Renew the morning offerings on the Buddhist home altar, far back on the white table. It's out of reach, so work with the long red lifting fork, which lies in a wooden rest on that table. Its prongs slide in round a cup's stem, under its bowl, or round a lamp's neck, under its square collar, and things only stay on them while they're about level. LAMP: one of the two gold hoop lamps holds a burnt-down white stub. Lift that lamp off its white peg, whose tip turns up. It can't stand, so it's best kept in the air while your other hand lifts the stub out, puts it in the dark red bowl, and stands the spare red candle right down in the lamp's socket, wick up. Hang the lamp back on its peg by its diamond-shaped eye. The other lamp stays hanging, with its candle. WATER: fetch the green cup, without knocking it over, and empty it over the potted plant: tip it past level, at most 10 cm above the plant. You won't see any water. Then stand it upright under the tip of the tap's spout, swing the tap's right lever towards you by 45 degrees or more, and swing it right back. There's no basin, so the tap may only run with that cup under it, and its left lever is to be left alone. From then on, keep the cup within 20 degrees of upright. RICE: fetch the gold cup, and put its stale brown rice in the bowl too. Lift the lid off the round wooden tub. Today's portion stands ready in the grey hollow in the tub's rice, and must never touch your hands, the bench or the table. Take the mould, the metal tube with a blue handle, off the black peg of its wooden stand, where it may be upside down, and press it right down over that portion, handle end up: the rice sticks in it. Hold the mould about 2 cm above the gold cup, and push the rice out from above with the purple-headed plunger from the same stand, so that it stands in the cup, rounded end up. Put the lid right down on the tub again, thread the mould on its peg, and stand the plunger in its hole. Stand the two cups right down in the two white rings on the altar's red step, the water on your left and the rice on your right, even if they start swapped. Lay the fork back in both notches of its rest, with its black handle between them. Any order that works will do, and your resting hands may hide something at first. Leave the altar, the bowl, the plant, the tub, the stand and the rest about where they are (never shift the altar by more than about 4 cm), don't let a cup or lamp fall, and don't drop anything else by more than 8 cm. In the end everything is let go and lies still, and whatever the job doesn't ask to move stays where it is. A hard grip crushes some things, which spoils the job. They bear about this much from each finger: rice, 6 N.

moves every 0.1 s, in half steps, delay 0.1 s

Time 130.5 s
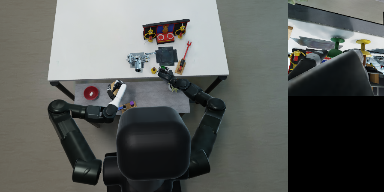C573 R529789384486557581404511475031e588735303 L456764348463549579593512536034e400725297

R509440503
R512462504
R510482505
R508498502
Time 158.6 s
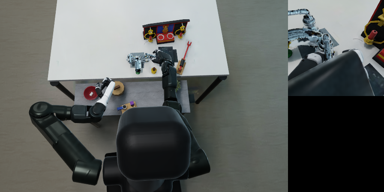C573 R512784406430551550552488584025e536748306 L442754347462549579592512536035e388711291

R502476532
R504476524
R504476517
R503476512506500501523
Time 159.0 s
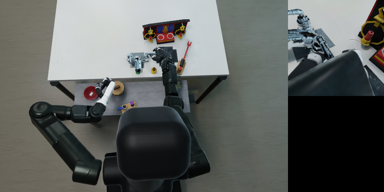C573 R512784409430552550552489585025e537743310 L442754347462549579592512536035e388711291

R503478512506500501523
R503478512506500501512
R502482511
R501484509
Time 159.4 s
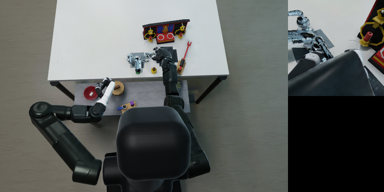C573 R512783409430551550552488585037e537742310 L442754347462549579592512536035e388711291

R502486506
R502488506
R510480493
R520470482502500499500
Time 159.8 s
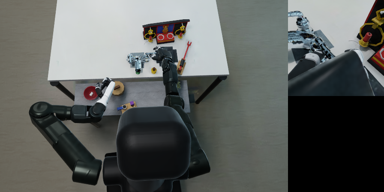C573 R513782409429551549551489585037e537743309 L442754347462549579592512536035e388711291

R529466479
R535464480
R542468480
R542504465490502499500
